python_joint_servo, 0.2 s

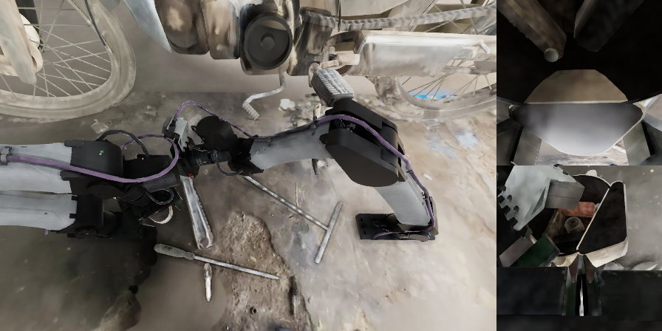R joints 71 139 93 34 -22 13, 143 235 84, -6 98 -21, 95 0 -30, 0. L joints -72 68 34 -58 -4 -107, 28 243 44, 5 6 -100, 58 -82 -2, 76. Camera -82 12 568, 45 0 -90, 1 -100 1
right.servo_j([1.243, 2.432, 1.618, 0.586, -0.386, 0.224])
right.gripper.move(0.000)
left.servo_j([-1.251, 1.185, 0.588, -1.013, -0.064, -1.868])
left.gripper.move(0.076)

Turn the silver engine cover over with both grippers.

right.servo_j([1.250, 2.347, 1.500, 0.629, -0.377, 0.227])
left.servo_j([-1.231, 1.124, 0.708, -1.171, -0.057, -1.850])
left.gripper.move(0.077)
